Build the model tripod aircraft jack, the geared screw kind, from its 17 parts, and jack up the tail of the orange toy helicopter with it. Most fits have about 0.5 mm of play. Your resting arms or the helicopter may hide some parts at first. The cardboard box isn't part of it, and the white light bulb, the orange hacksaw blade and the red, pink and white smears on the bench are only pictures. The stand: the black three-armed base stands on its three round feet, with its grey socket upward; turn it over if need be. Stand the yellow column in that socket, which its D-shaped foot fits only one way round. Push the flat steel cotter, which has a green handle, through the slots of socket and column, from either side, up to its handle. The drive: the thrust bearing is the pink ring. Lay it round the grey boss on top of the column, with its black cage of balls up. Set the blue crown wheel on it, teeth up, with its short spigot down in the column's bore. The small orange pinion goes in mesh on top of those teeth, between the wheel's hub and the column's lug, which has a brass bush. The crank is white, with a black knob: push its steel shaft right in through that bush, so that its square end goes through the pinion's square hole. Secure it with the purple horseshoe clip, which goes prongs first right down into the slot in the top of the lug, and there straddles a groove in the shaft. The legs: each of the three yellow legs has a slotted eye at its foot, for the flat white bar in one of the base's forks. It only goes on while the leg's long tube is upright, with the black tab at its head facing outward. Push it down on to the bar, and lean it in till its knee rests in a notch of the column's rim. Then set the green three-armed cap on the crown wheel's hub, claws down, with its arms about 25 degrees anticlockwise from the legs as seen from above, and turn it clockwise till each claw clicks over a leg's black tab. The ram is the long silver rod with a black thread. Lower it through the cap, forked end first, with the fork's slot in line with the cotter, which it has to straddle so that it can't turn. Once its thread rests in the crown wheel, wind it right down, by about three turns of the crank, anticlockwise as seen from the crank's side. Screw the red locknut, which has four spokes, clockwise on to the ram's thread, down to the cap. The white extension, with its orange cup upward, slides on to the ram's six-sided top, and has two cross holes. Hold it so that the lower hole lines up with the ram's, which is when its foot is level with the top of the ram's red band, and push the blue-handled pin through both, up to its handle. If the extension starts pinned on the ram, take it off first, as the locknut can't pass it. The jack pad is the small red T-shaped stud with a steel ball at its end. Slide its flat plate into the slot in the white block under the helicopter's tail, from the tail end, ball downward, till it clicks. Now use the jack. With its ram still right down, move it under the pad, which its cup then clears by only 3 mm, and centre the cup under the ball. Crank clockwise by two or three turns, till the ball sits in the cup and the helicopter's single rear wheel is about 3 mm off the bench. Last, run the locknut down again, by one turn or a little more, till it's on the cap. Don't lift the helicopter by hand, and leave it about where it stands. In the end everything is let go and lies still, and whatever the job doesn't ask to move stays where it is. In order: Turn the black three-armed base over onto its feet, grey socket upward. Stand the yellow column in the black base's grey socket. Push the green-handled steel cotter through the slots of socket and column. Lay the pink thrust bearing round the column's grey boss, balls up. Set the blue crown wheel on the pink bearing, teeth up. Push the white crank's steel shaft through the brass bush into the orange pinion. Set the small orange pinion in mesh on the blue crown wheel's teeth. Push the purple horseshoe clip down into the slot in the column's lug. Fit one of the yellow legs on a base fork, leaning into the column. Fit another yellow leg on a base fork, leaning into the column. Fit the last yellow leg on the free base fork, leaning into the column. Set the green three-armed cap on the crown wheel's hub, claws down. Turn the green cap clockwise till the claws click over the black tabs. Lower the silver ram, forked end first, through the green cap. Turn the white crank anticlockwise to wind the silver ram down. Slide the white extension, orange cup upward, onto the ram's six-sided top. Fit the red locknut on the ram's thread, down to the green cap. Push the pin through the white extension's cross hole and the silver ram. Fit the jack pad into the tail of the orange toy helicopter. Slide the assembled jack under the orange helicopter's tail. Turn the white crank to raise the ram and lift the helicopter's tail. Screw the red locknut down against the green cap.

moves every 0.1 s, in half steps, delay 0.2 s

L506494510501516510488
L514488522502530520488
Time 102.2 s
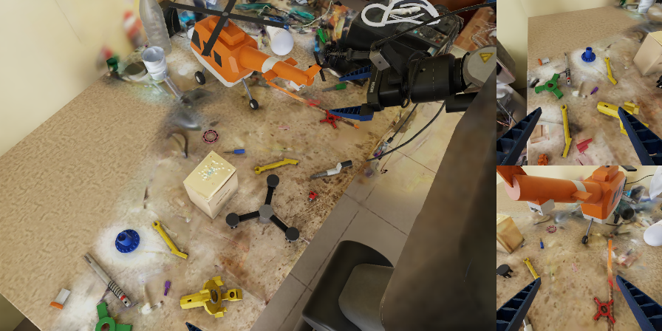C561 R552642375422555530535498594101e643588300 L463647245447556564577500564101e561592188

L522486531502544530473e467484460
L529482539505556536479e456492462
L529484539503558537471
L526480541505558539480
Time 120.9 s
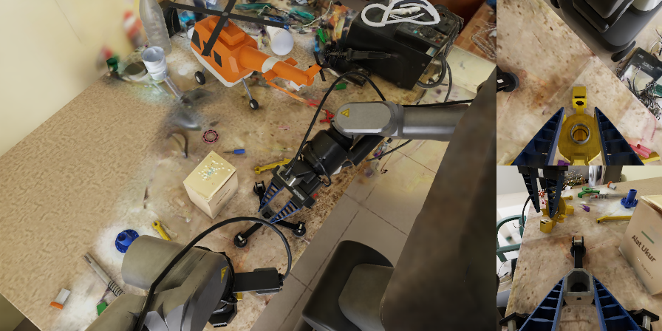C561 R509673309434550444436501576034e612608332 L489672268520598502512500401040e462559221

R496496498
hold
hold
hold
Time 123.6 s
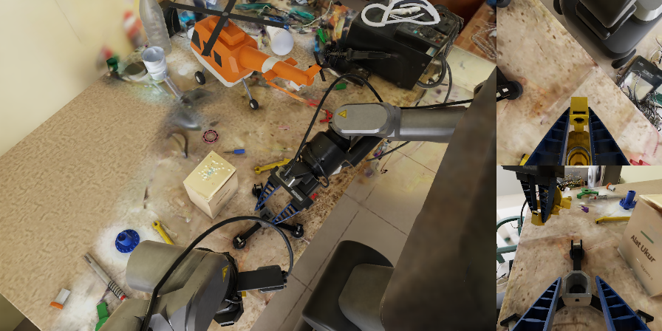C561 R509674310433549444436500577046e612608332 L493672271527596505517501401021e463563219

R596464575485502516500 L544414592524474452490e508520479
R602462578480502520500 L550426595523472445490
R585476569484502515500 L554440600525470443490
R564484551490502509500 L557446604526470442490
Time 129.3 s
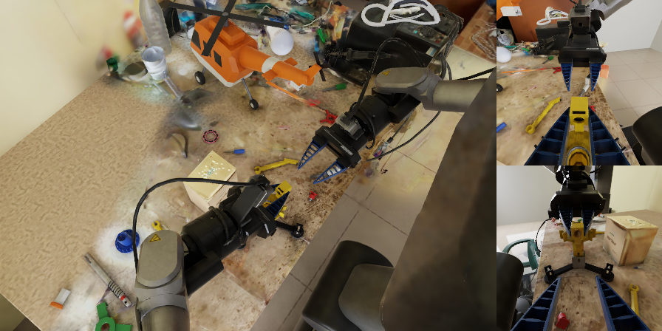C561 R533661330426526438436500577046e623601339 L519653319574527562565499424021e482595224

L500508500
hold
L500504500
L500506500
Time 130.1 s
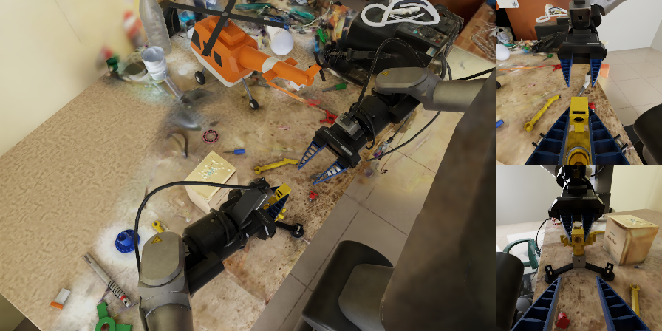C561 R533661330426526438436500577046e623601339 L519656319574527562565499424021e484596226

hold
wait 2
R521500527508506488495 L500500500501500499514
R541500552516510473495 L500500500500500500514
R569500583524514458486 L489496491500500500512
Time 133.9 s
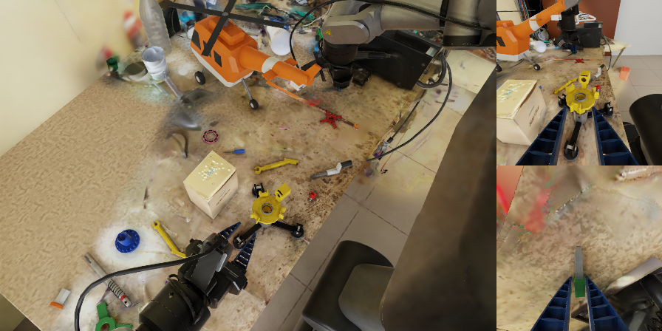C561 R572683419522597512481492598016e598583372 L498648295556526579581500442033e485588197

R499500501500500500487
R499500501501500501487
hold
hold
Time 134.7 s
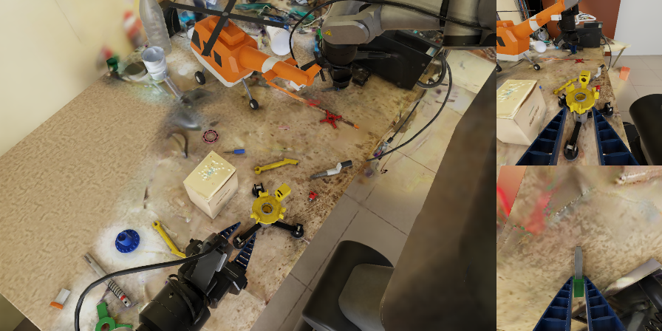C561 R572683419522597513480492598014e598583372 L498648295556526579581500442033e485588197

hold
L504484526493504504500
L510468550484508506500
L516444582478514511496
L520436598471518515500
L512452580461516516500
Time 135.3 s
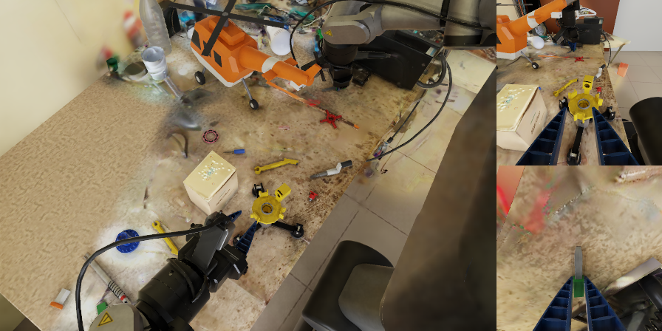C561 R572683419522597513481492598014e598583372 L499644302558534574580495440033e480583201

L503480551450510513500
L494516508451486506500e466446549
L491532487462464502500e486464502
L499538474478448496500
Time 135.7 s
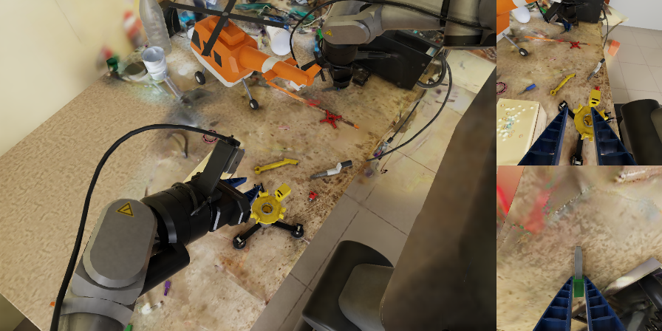C561 R572683419522597513481491598014e598583372 L500638316557559557578481441030e466570216

L499526487490450501500
L511514488497466500500
L513508491500478500500
L512508492500476500500
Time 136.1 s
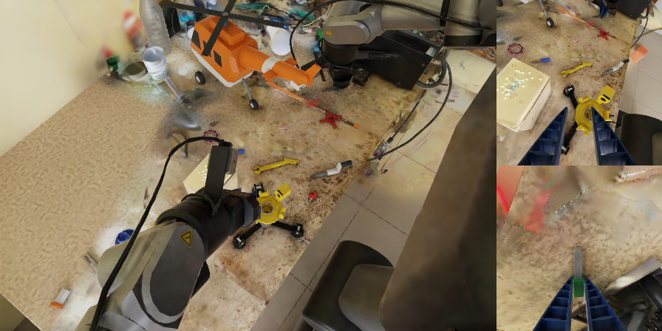C561 R572683419522597513481491598014e598583372 L499643313537567564593472475030e465563213

L504502499503480500500e528554454
L510504499503470500500e555594432
L504506499501466499500
L507506499503466497500
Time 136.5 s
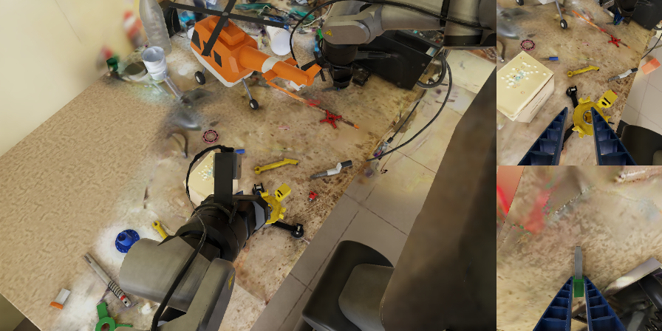C561 R572683419522597513481491598014e598583372 L500644313526567570596473490030e468567208

L503506500504466499500
L510504499501480499500
L507502499500494497500
hold
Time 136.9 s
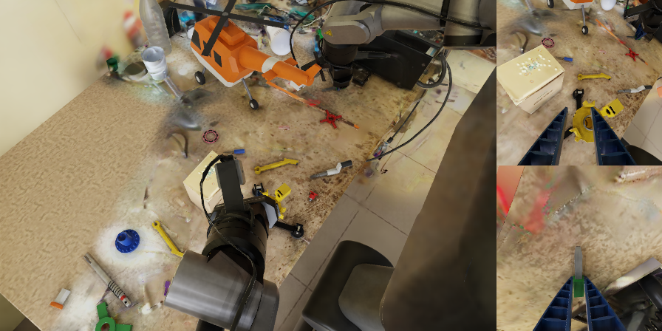C561 R572683419522597513481491598014e598583372 L500645313510565575596473511030e478581199

hold
hold
hold
hold
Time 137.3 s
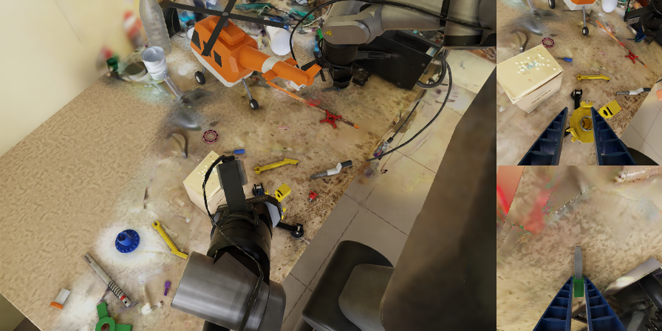C561 R572683419522597513481491598014e599583372 L501645313509565575595472513030e480583198

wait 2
R500484500
R499466499
R505448482489502512490
R511438464480504523490
R527440449471508536490
R530452431462510547490
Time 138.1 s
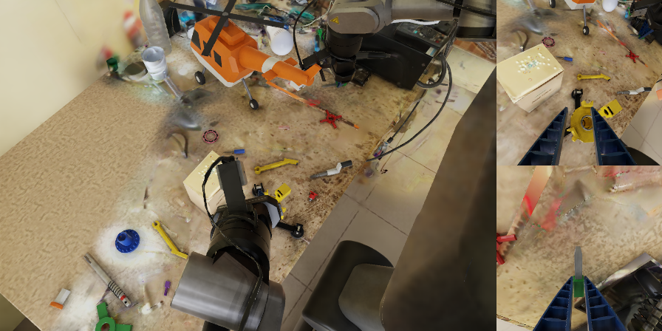C561 R571676416515599507482495598014e606579373 L501645313509565575595472513030e480583198

R541458429459514550490e602450476
R538458426459516550490e586468467
R531458424459518547490
R521460415455518548490
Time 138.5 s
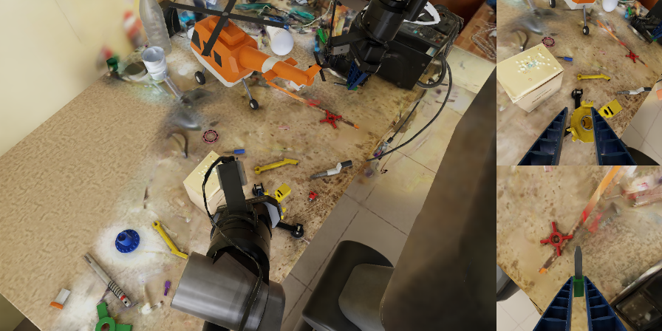C561 R574665402479596480486518597014e625570371 L501646313509565575595472513030e480583198

R501462405452522545490
R485464398451524544490
R463466391452522540490
R451470388450524534490e520532453
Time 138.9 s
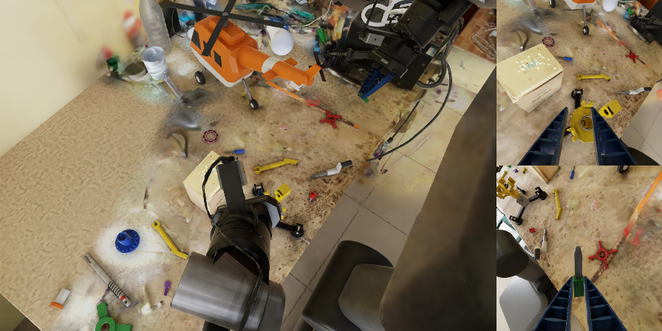C561 R574656384445571457488544589014e635573362 L501646313509565575595472513030e480583198

R442468386451524532490e517530450
R445474383451522530490
R436474386454522527490
R432474390457522527490
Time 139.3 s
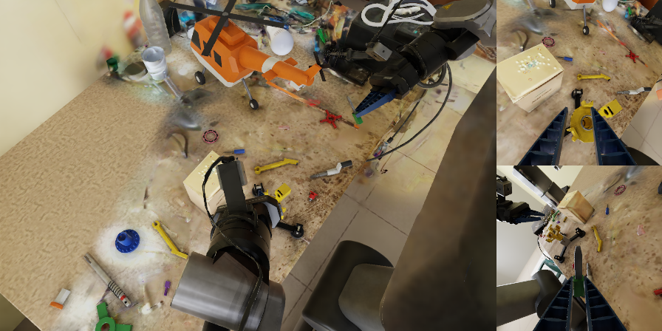C561 R564648362422538450488569571014e639580351 L501646313509565575595472513030e480583198

R418480399466522519490
R408488408472520511490
R396492421484516503490e495524446
R388500431492516494490
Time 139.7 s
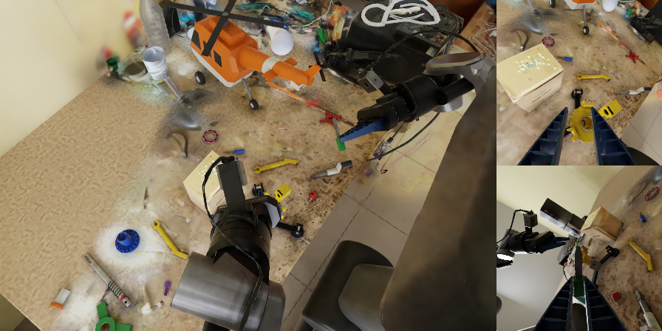C561 R548644342411512457486584553014e640589336 L501646313509565575595472513030e480583198

R382504442501512486490
R380508449505510482490
R374506454508510482490
R373504453510508481490
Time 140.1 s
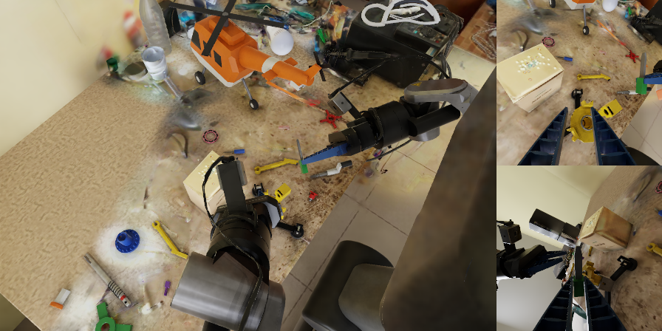C561 R529646331407517466497586550014e638593329 L501646313509565575595472513030e480583198

R398500460508504485490
R423496467509500492490
R462500478504498496490e443486580
R487494485503494500490
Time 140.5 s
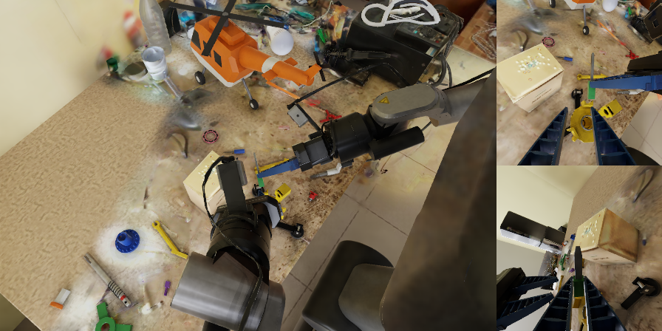C561 R505649324408532476515583554013e628596343 L501646313509565575595472513030e480583198

R498498494
hold
hold
hold
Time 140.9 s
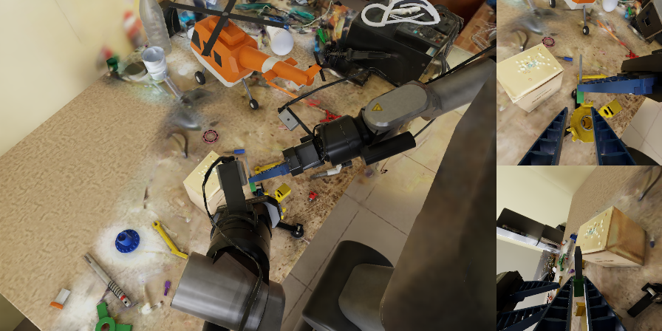C561 R500649322409535476516581556013e621594353 L501646313509565575595472513030e480584199

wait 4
L502512514498500504500
L504524529498502507500
L505520530500502506500
L501516523
L500512518
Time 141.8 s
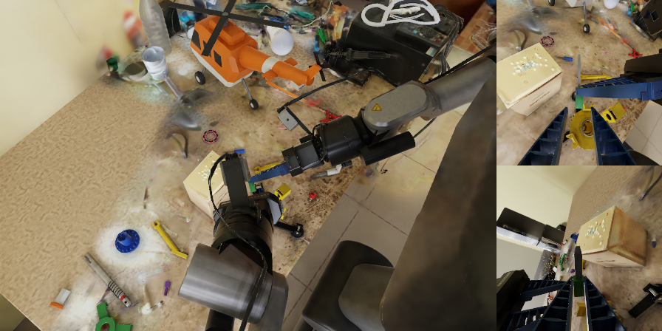C561 R500649321409535476516581556013e621594354 L501649316507566575596475513030e481587202

L500510516
L501504510500500503470
L501500504500500503470
L500498503501500501484
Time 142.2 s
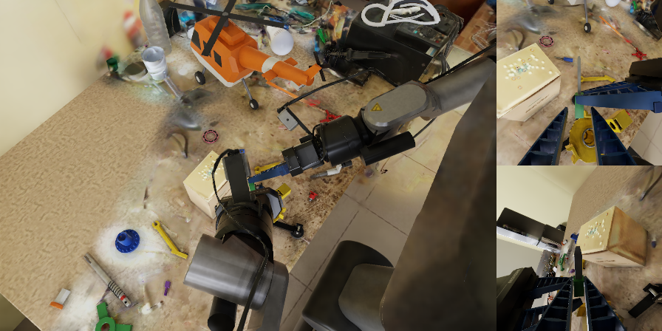C561 R500649321409535476516581556013e621594354 L502651319507567574596476513024e482589205

L500498503501500499491
L501498501501500499491
L501498501500500500491
hold
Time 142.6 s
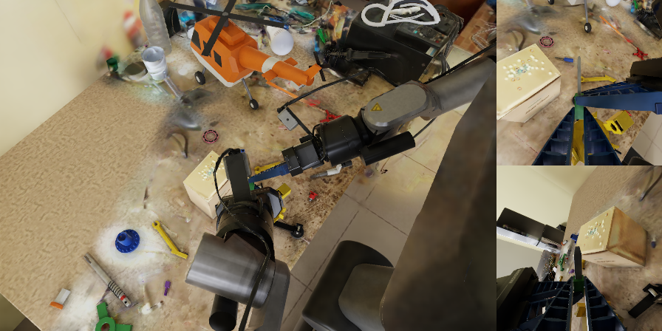C561 R500649322409535476516581556013e621594354 L502652319506567574596476513011e482590205

hold
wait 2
R500500500500500500514
R500500500500500500512
R500500500500500500509
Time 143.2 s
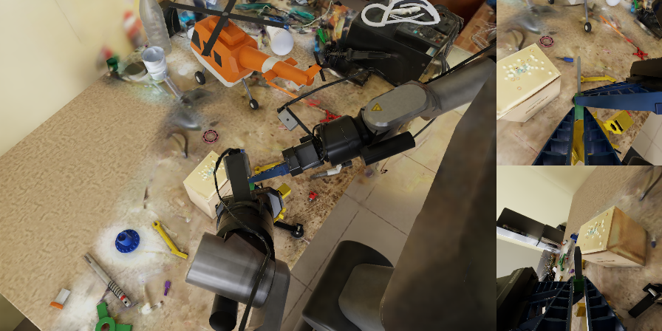C561 R500649321409535476516581556014e621594354 L502652319506567574596476513011e482590205

hold
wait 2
R515494505
R531488508
R566490511509490498500
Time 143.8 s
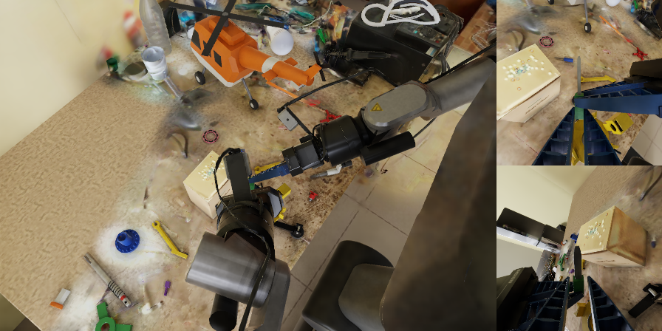C561 R500648321409534476516581556024e622593353 L502651319506567574596476513011e482590205

R593492511519478497500
R615504515530474500500
R625512512537474505500
R618524510536488514500
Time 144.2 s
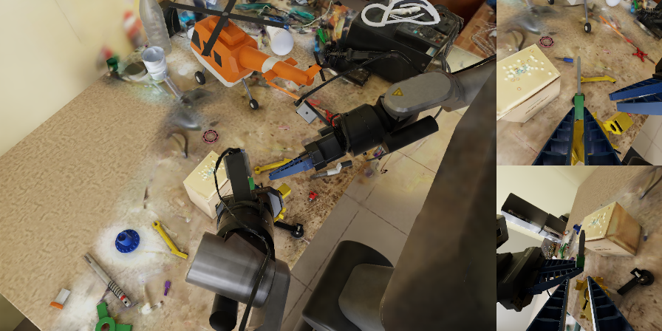C561 R514646322413537468508575565024e633589347 L502651319506567574596476513011e482590205

R577520509525500513500
R579528508523504517500
R558518508520502514500
R574534512531514510500
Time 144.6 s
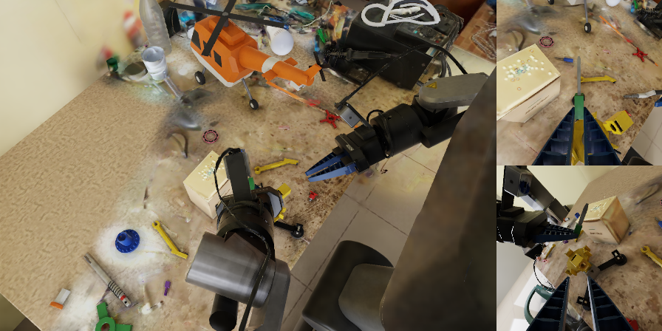C561 R533648323412535468493557582024e646585327 L502651319506567574596476513011e482590205

R589538510551516519500
R600552505553526515500
R589550510555532510500
R566540505542528505500
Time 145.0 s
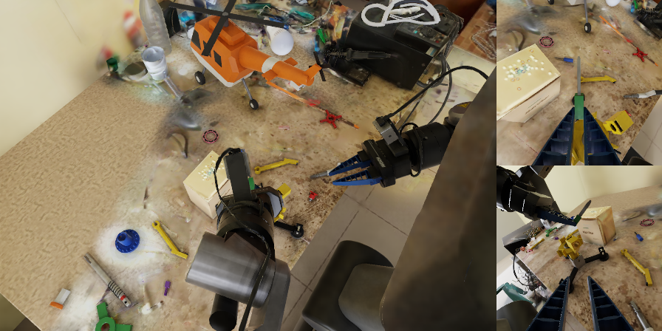C561 R546653324407530480491534594024e647585308 L502651319506567574596476513011e482590205

R549532504530522503500
R527516503514512501500e492502488
R513508502e505496506
R504504496
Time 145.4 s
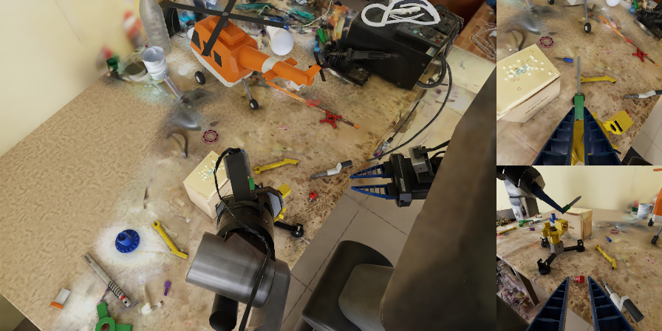C561 R559661326404526508508500600024e639586288 L502651319506567574596476513011e482590205

R503502497
R503502497
R503502497
R504504499
R503504500
R503504500
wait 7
L485504495494514505491
L471508491489528512491
L446518484482542522491
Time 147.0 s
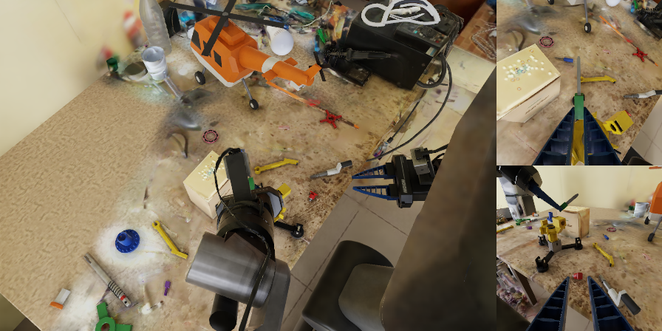C561 R560661326404526509509500600024e640585288 L502651319506567574596476513011e482590205

L443524478476552524491
L439528474474552525491
L448532469474552525491e468440563
L464544457474554525491e487474549
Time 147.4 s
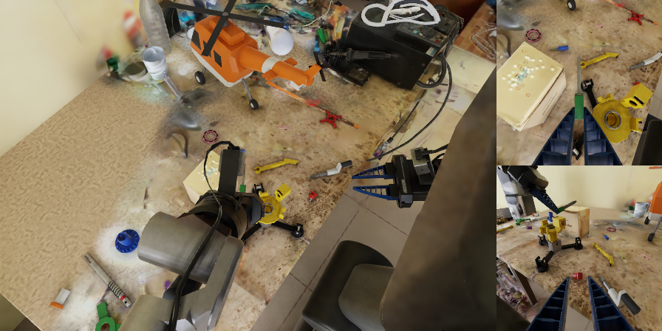C561 R560661326404526509509500600024e640585288 L495655316520578559598489481011e468573217

L482552452475552523491
L498564438475552523491
L508572431476554521491
L511562440481542517491
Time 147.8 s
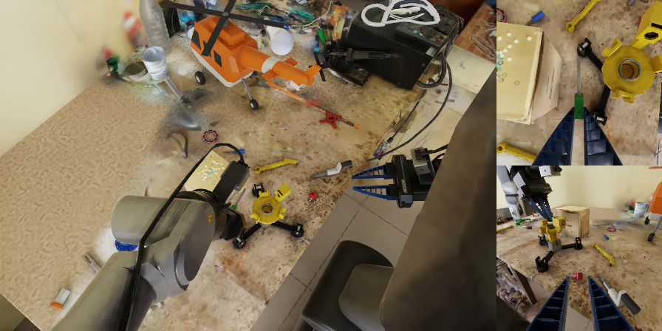C561 R560661326404526509509500600024e640585288 L489663308524589538586499449011e464566227

L508546455485530513491
L501522477491516508491
L501514486494504502491
L501514486
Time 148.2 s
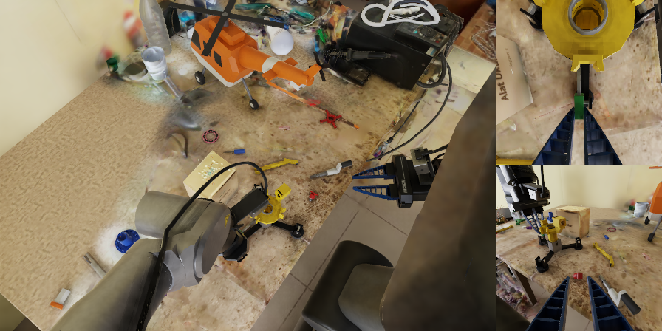C561 R560661326404526509509500600024e640585288 L491674298521596519566501425011e465568233

L501514486
L501514486
L501514486
L501514486
L501514486
L501514486
L501514486
L501514486
L501514486
L501514486
L502514485497502503491
L502514485
L502514485
L502514485
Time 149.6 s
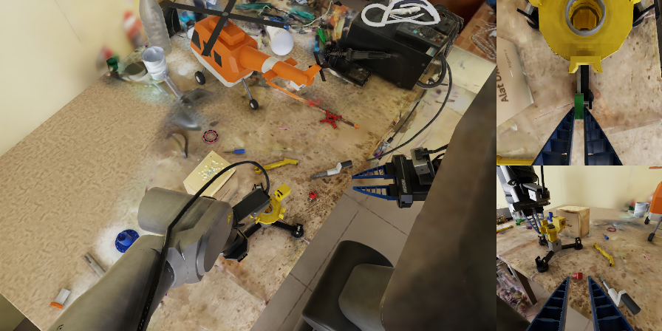C561 R560661326404526509509500600024e640585288 L491674298519596518565501424011e465568234

L502514485
L502514485
L502514485
L502514485
L502514485
L502514485
L502514485
L502514485
L502514485
L502514485
L502514485
L504514486
L505514488
L505514488
L504514486
L504514486
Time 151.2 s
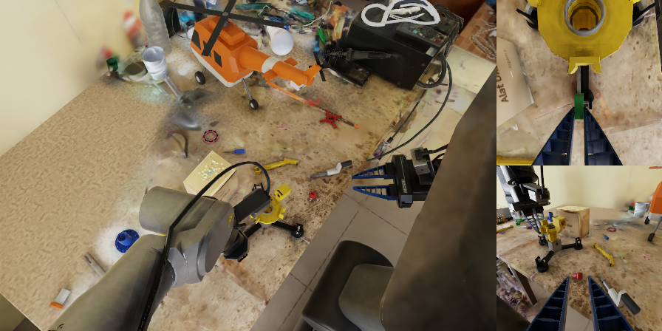C561 R560661326404526509509500600024e640585288 L491674298519596518565502424011e465568235

L505514488
L505514488
L504514486
L504514486
L505514488
L505514488
L504514486
L504514486
L505514488
L505514488
L509514492497502500507
L516514497
L521514503
L500500500500500500500
L500500500
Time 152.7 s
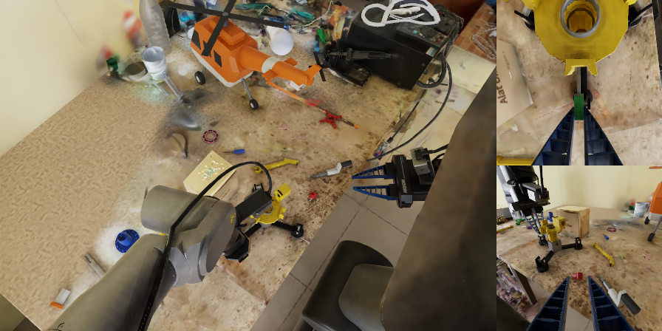C561 R560661326404526509509500600024e640585288 L491674298519597518564502423011e465568235

L493500498
hold
hold
hold
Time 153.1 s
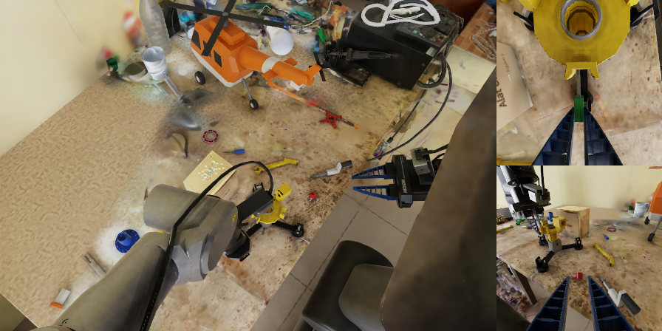C561 R560661326404526509509500600024e640585288 L492674298519597518564502423011e465568235

L496502498
L495502494
L493500493
L493500493
L498500494
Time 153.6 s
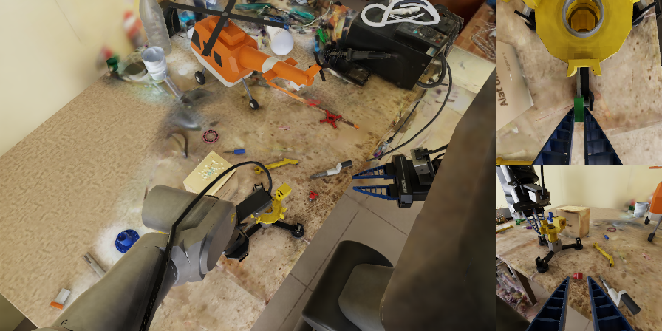C561 R560661326404526509509500600024e640585288 L491674298519597518564502423011e465568235

hold
hold
hold
hold
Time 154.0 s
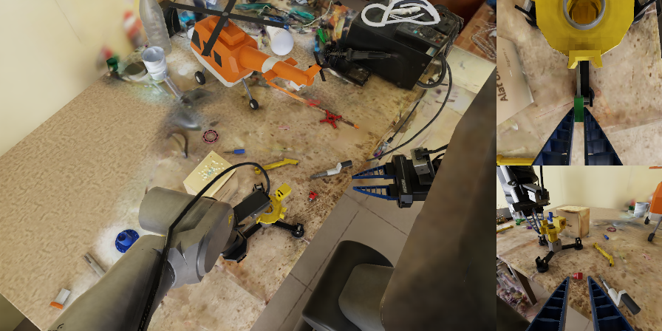C561 R560661326404526509509500600024e640585288 L490674297519597518564502423011e465568235

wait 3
L503504500
L504508499
L506508498
L503506497
L503508497503500500500
L506510498
L507512493
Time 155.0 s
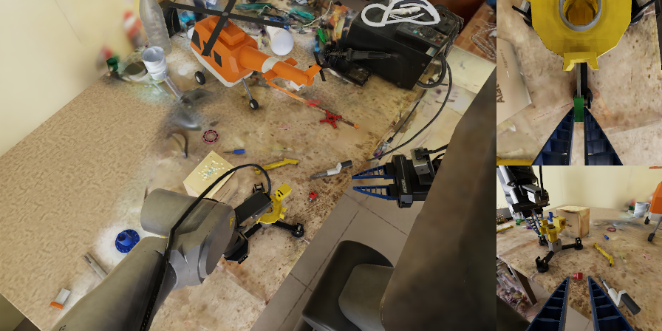C561 R560661326404526509509500600024e640585288 L491675297519596519564502423011e465568234

L507512493
L510510496
L513508497
L513506499
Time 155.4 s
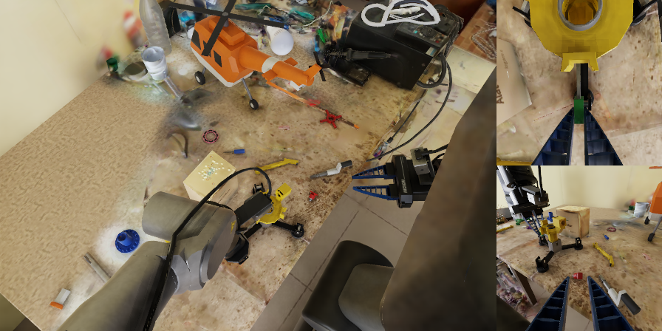C561 R560661326404526509509500600024e640585288 L491676297519596520564503424011e465569234

L514506501
L515506502
L517506501
L513506499
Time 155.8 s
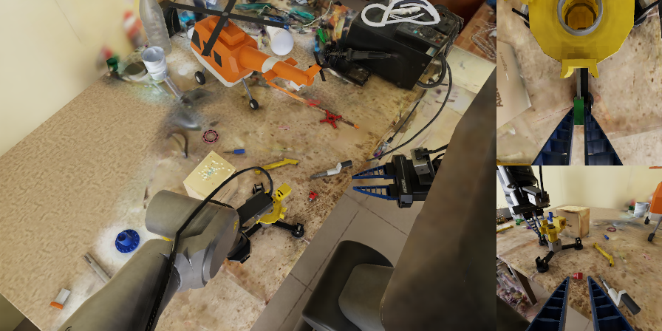C561 R560661326404526509509500600024e640585288 L492676298518596520564503424011e465569234

L513506499
L513506499
L513504499
L513504499
L513506499
L513506499
L513504499
L513504499
L513504499
L513504499
L513504499
L513504499
L509504498
L504504496
L503504495
L503504495
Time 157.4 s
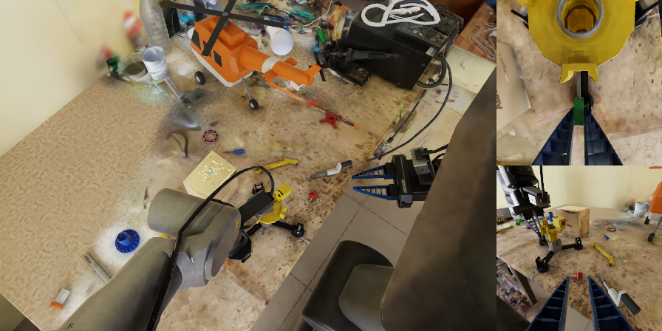C561 R560661326404526509509500600024e640585288 L492676298518596520564503423011e466570235

L500502494
L496502493499498501500
L493502493
L493502493
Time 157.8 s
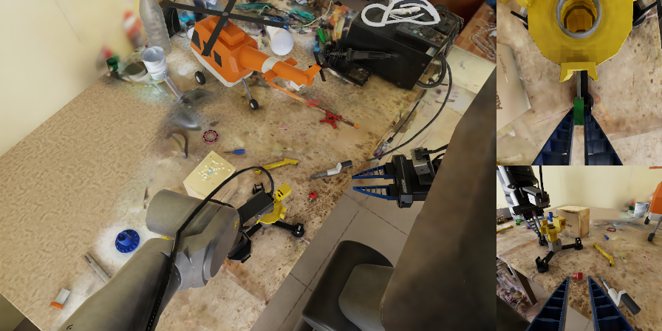C561 R560661326404526509509500600024e640585288 L492676298519596520564503423011e465570234

L496502496
L499502496
hold
hold
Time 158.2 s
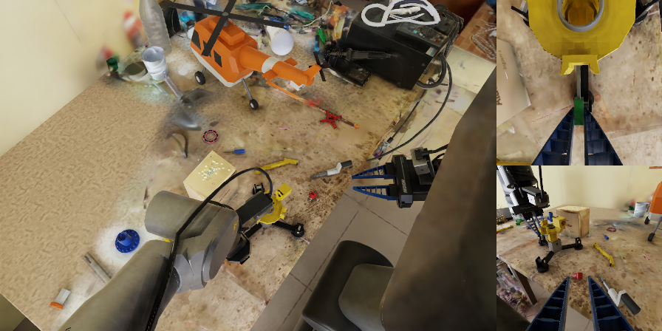C561 R560661326404526509509500600024e640585288 L491676297518596520565503424011e465569234

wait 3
L502504496497500500500
L503508495496500498500
L505510493495500497500
L506512495
L509512495496500498500
L510510494
L512510495
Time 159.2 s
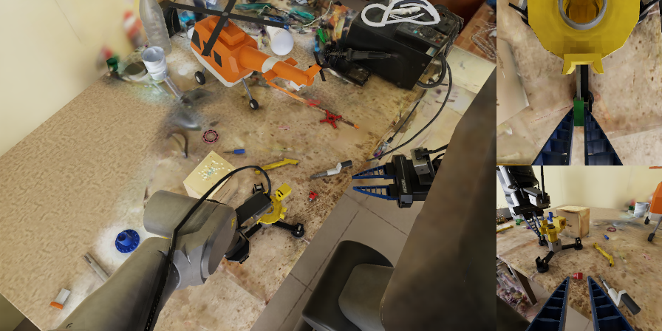C561 R560661326404526509509500600024e640585288 L491677297519596518565502424011e466570235

L513510497
L514508495
L514506495
L514506495
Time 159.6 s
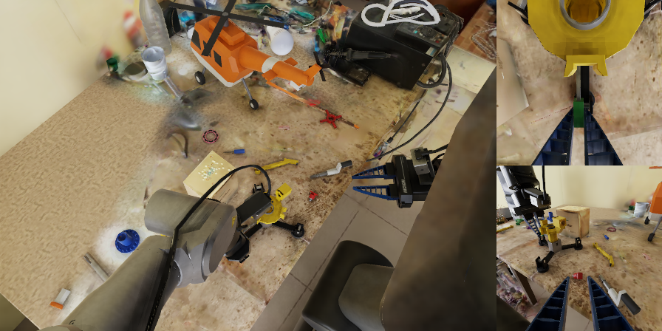C561 R560661326404526509509500600024e640585288 L491677298519597518565501424011e466570236

L513504497
L513506497
L513508497
L514508495
L516506494
L517506498
L518506500
L520506501
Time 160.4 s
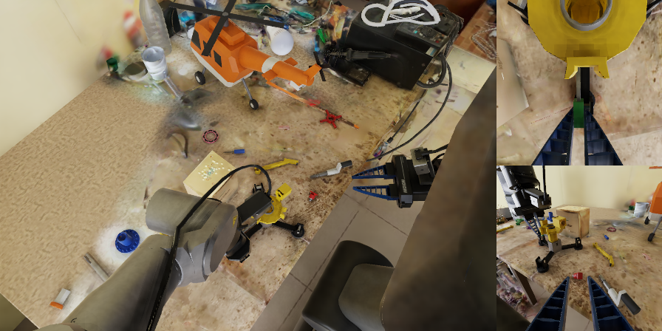C561 R560661326404526509509500600024e640585288 L491677298518597518565501424011e466570236

L520506498
L517504495
L516504497
L516504497
